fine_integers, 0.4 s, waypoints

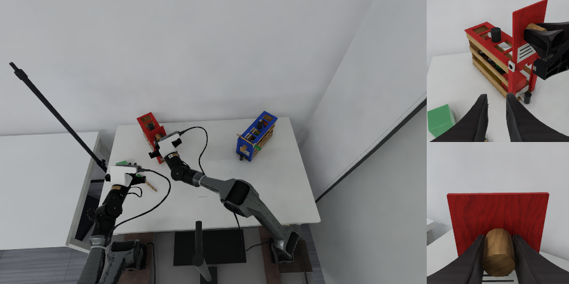R 434 195 214, 86 49 -11, 50 -87 1, 22. L 280 281 242, 92 -7 -39, -9 -100 -4, 15. Camera -150 -37 1032, 56 -1 -83, -4 -100 -2
43408,19524,21422,-20396,-5515,-18383,2175,27980,28070,24230,26016,-1509,17282,1495

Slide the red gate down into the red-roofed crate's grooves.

43354,19444,15177,-20236,-5460,-18451,0,27983,28073,24240,26018,-1523,17298,1500
